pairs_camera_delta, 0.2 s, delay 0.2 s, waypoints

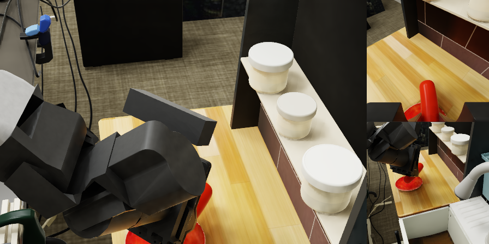R -4 118 610, 48 3 87, 81 36 -46, 23. Camera 525, 0 -77 -64

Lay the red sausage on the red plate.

position x=-14 y=+9 z=+8 rotation rx=-0.2 ry=-1.6 rz=+1.7 grip=-23
